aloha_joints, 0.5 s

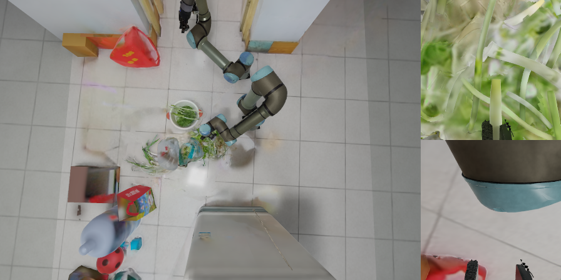R joints 38 -6 -69 -205 72 119, 460 -477 336, 34 6 -94, -21 98 -1, 32. L joints -65 -88 -130 -52 90 74, 412 284 95, 0 0 -100, 74 67 0, 7. Camera 402 437 1446, -1 -7 -100, -99 17 0
[-1.131, -1.540, -2.278, -0.908, 1.567, 1.287, 0.08, 0.667, -0.107, -1.206, -3.580, 1.260, 2.069, 0.37]

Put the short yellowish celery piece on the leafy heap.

[-1.137, -1.565, -2.302, -0.857, 1.567, 1.281, 0.00, 0.667, -0.107, -1.206, -3.580, 1.260, 2.069, 0.36]
